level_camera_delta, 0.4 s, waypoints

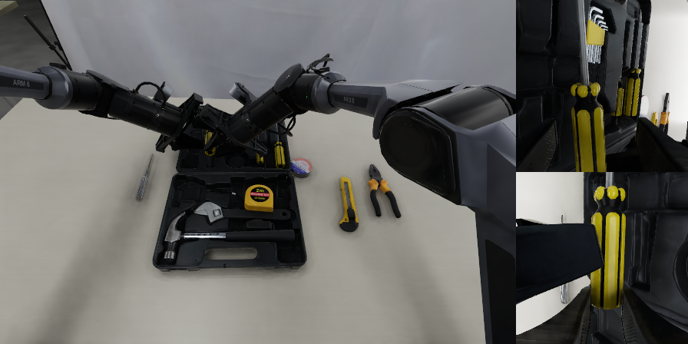R -77 391 410, -69 72 8, 72 69 3, 21. L -102 389 450, 74 62 27, 62 -78 7, 54. Camera 472, 3 75 66, 100 -4 0

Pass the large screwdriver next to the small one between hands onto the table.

R498491500501499501479 L500501499500500500501
